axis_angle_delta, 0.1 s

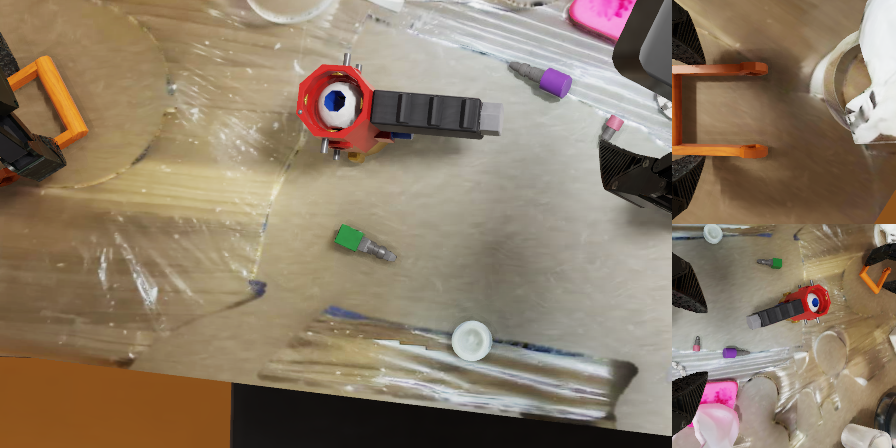R 283 -211 174, 24 52 -82, 91 -42 0, 55. L 321 294 3, -1 4 -100, 86 50 1, 77. Camera 146 -210 901, 8 25 -96, 2 -97 -25

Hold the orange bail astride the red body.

right position: 0.0 0.0 0.0; gripper: 5.5
left position: 0.0 0.0 0.0; rotation: 0.44 -0.05 0.90 0.1; gripper: 3.7
